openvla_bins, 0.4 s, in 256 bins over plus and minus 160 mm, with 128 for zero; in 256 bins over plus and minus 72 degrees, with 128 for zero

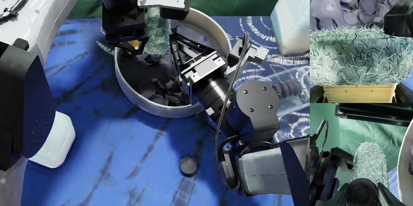R 39 -97 648, -53 -78 32, 9 32 94, 31. L -32 -124 671, 20 41 89, 5 90 -43, 68. Camera 715, 5 -41 -91

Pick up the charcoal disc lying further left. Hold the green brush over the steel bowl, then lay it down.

158 144 130 117 150 125 0 129 128 127 127 128 128 72
